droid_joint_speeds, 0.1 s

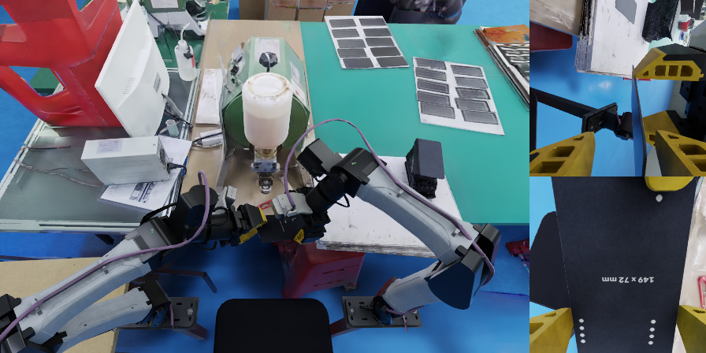R joints 42 87 84 -74 -30 -64, 171 -49 219, -19 50 -85, 94 33 -1, 71. L joints -48 53 44 -21 21 -79, 161 39 238, 26 -84 -47, 16 -44 88, 43. Camera -115 40 868, 55 -3 -84, -1 -100 2

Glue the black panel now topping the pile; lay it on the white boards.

[0.00, 0.00, 0.00, 0.00, 0.00, 0.00, 0.33, 0.00, 0.00, -0.01, 0.03, -0.02, 0.00, 0.55]
